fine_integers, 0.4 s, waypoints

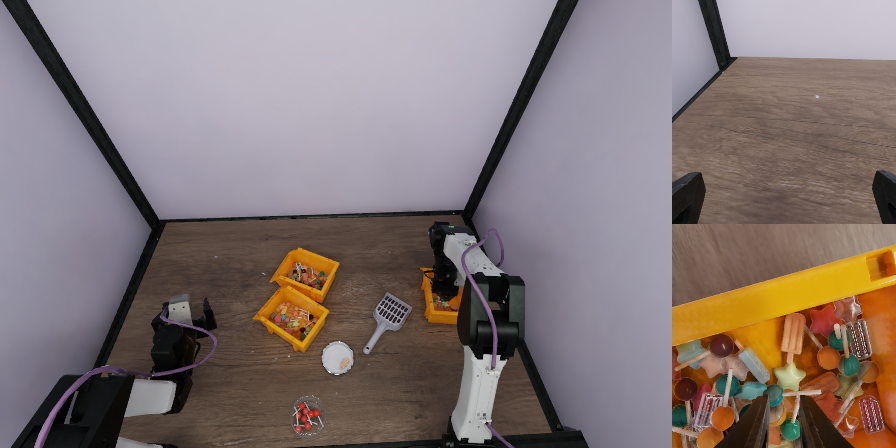R 383 -389 52, -12 -26 -96, -92 39 1, 15. L 361 330 97, 95 20 -23, 20 -98 -5, 87. Camera -55 -30 873, 66 -5 -75, -5 -100 1
38337,-38916,5160,15926,-24022,2245,1517,36086,33020,9743,-23385,-1890,-18362,8736

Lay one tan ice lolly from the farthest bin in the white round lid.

37904,-39687,5910,15884,-23939,2399,1618,36083,33047,9744,-23384,-1890,-18361,8760
